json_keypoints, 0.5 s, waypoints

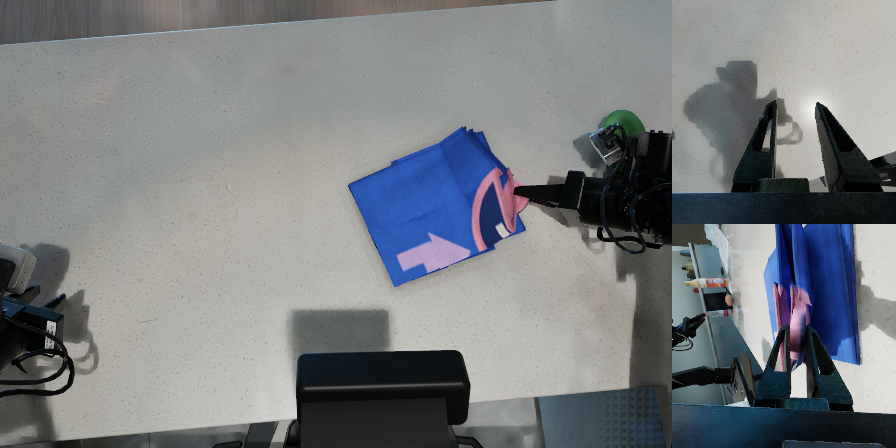R 418 -231 68, 26 85 -45, -4 -45 -89, 12. L 272 365 169, 54 -15 -83, -27 -96 0, 29. Camera 141 30 1014, 25 0 -97, -1 -100 0
{"right": {"points": [386.0, -333.6, 121.4, 418.2, -223.8, 81.8, 416.9, -238.2, 53.6]}, "left": {"points": [207.2, 383.4, 268.3, 265.8, 341.8, 169.1, 279.2, 388.8, 169.3]}}

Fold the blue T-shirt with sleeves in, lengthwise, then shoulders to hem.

{"right": {"points": [387.2, -335.0, 120.3, 418.9, -220.8, 89.0, 417.3, -243.5, 44.5]}, "left": {"points": [207.1, 383.4, 268.2, 265.4, 341.1, 168.9, 279.2, 389.5, 169.2]}}
